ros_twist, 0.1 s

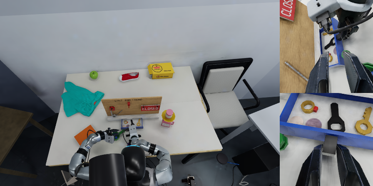R 331 20 25, 77 13 -62, 17 -99 0, 18. L 291 117 125, 35 -82 -46, -71 9 -70, 19. Camera -82 -23 1177, 55 -2 -84, -5 -100 -1

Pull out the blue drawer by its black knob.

right_twist: {linear: {x: 0.000, y: 0.000, z: 0.000}, angular: {x: 0.00, y: 0.00, z: 0.00}}
right_gripper: {position: 0.009}
left_twist: {linear: {x: 0.000, y: 0.000, z: 0.000}, angular: {x: 0.00, y: 0.00, z: 0.00}}
left_gripper: {position: 0.020}
